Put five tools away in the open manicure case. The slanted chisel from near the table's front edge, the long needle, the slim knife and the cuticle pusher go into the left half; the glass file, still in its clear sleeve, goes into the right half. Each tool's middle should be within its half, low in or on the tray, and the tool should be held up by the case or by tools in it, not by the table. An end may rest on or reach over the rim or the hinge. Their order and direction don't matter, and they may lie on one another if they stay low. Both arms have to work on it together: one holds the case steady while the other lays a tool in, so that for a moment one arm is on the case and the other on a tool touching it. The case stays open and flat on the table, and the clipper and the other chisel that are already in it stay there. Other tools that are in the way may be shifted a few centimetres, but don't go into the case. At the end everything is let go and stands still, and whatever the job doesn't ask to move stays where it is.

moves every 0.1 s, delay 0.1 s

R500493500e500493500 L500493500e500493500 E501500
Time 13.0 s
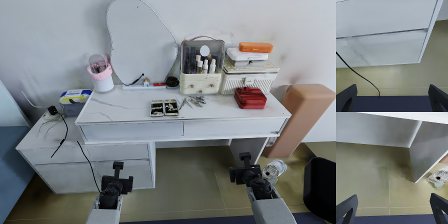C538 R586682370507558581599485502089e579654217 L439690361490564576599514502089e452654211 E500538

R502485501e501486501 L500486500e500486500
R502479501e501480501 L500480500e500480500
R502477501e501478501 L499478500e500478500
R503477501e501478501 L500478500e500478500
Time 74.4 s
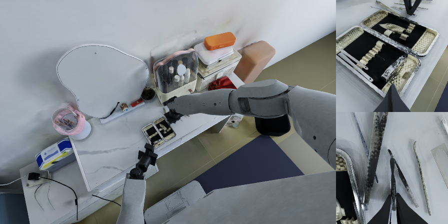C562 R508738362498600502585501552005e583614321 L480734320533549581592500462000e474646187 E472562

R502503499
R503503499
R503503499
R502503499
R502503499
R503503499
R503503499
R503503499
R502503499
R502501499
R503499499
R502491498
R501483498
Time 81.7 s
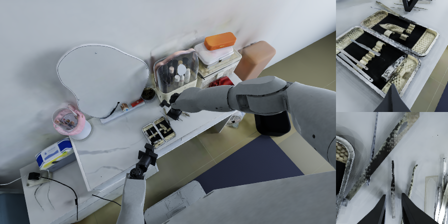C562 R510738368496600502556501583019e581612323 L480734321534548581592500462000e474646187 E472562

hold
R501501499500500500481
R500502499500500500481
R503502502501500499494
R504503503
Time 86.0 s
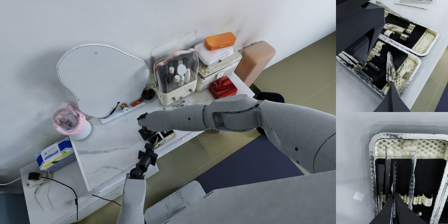C562 R473736336499600501583501556006e561622312 L480734321534548581592500462000e475646187 E472562

R502499502500501500505
hold
R501493499e503492508
R502488500e507490512
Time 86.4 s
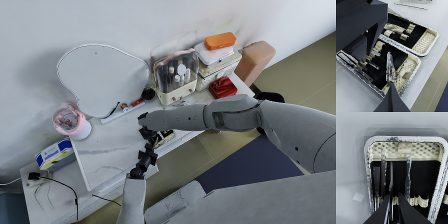C562 R474736337499600502584500555012e562621313 L480734321534548581592500462000e475646187 E472562

R510475507499498500500
R512463513
R527472525501495502500
R541486535502491502500
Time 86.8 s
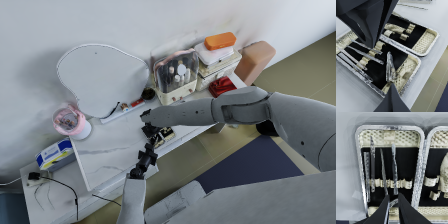C562 R479726340498600501581501558012e572616319 L480734321534548581592500462000e475646187 E472562

R554497538502489500505
R556499536501490500505
R552497534501490501507
R548495533501489502500
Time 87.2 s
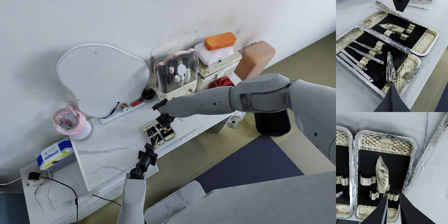C562 R502728355497600504571500570017e585609325 L480734321534548581592500462000e475646187 E472562

R540496532501491502500
R535499529501494501500e519492501
R520502517500497500500e510501496
R508507503
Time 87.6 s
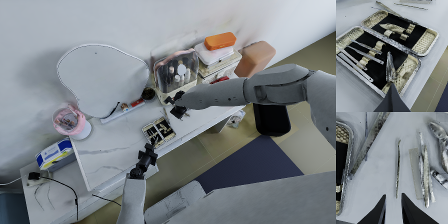C562 R516727368495600506564498577019e593604328 L480734321534548581592500462000e475646187 E472562

R500512491
R494512491
R491510493
R492509496e493510493
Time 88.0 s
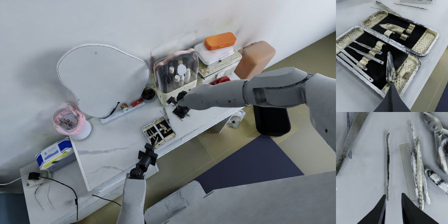C562 R519731368496600505564499577019e593606326 L480734321534549581592500462000e475646187 E472562

R493507496e495509493
R495508492
R494505491
R493502494
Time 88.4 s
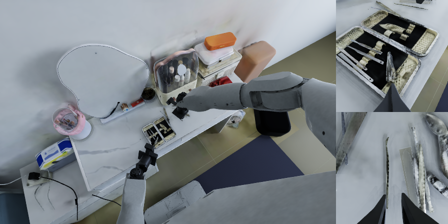C562 R518735368496600505564499577019e591609324 L480734321534549581592500462000e475646187 E472562

R493500496
R493499496
R493499495
R493499495
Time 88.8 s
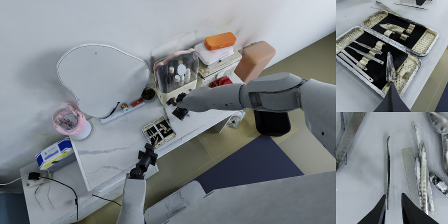C562 R518735368496600505564499577019e591609324 L480734321534549581592500462000e475646187 E472562

R494499495
R495499496
R497499498
R498499499
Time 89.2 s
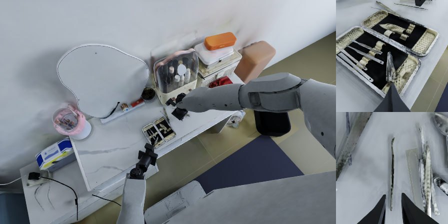C562 R517735368496600504564499577019e590609324 L480734321534549581592500462000e475646187 E472562

R499499500
R499499500
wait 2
R500500500500502500500
R500502499500505500500
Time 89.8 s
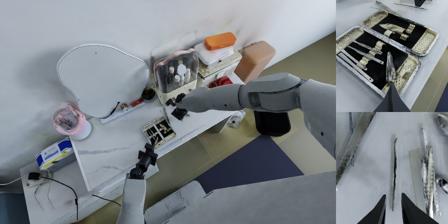C562 R517735367495600504564500577019e590610324 L480734321534549581592500462000e475646187 E472562

R500505498500503500500
R501506498
R500504500
R501503501
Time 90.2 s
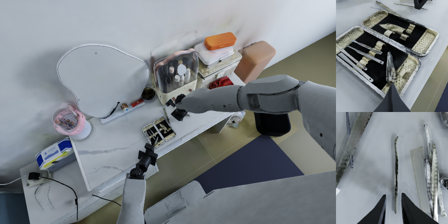C562 R517737367496600504566500575019e589611323 L480734321534549581592500462000e475646187 E472562

R500503501
R500503500
R500503500
R500500500
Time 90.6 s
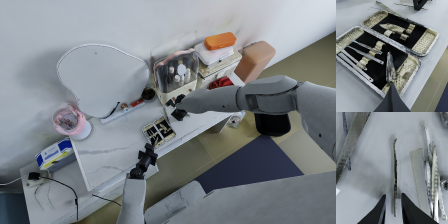C562 R517738367496600503566500575019e588611323 L480734321534549581592500462000e475646187 E472562

hold
hold
hold
R501502501500500500481
R501503500500500500481
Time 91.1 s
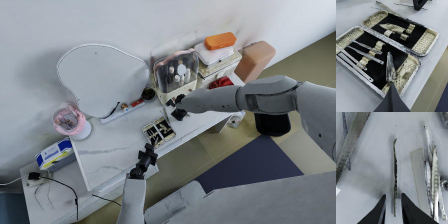C562 R516738366494600502566502575007e588611323 L480734321534549581592500462000e475646187 E472562

R503503502501500499494
R504503504
R504503504
R504503504
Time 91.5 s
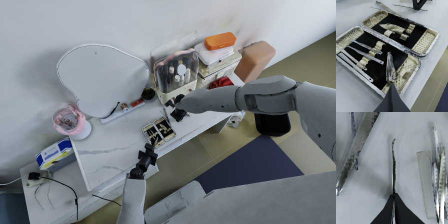C562 R515738366495600501566503575002e588611323 L480734321534549581592500462000e475646187 E472562

R505503504
R505503504
R505503504
R505503503
R505503504
R505503504
R505501504
R505499504
R505493503
R503486502
R493479494500502500498
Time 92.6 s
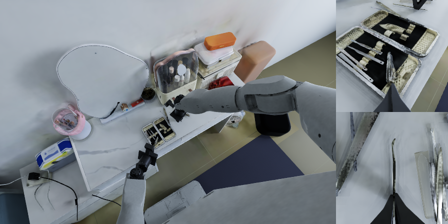C562 R515736365495600504566500575002e588611323 L480734321533549581592500462000e475646187 E472562

R483475489499503499498
R465484476498504499498
R453494468498505500498
R444501459497505500498
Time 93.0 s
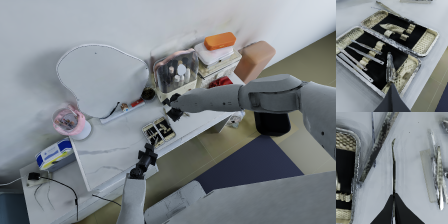C562 R506729362498600506572497569002e587612322 L480734321533549581592500462000e475646187 E472562

R443503453496505500498e463512493
R449505459497505500498e462509494
R453503469498504499498
R466503487500503500498
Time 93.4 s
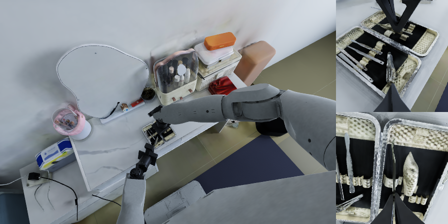C562 R487732343500600501576500565002e575617318 L480734321533549581592500462000e475646187 E472562

R480509492
R493508496
R502507500
R502505501e495496503
